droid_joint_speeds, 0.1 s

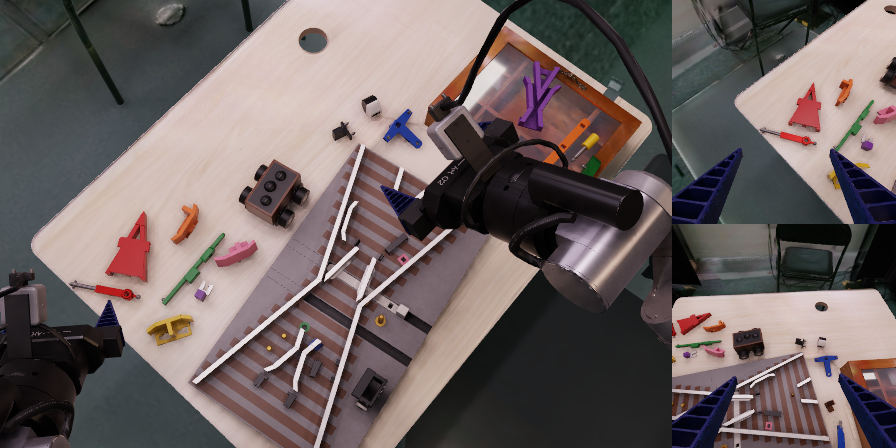R joints 1 -49 -12 -128 -51 61 -86, 437 -314 241, 78 22 -58, 29 -96 3, 103. L joints -20 21 -10 -103 24 60 93, 510 138 127, 70 -32 -64, -42 -91 -1, 86. Camera 169 -56 1024, 29 -16 -94, -48 -88 0

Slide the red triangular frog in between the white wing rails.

[0.00, 0.00, 0.00, 0.00, 0.00, 0.00, 0.00, 0.00, -0.47, -0.01, -0.12, 0.75, 0.36, -0.23, 0.36, 0.21]
